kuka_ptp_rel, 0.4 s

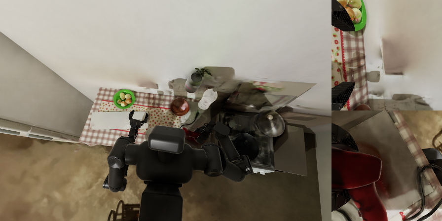R joints 18 -49 7 -112 49 -36 80, 208 -295 64, -11 6 -99, 55 84 -1, 69. L joints 39 11 1 -115 6 -2 -3, 365 240 154, 95 -12 -28, -14 -99 -3, 105. Camera -3 5 1350, 31 2 -95, 8 -100 1

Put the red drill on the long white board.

R: PTP_REL {A1 -0.40, A2 -0.43, A3 -0.38, A4 -0.80, A5 -1.45, A6 0.36, A7 1.35}
R: GRIP(28.2)
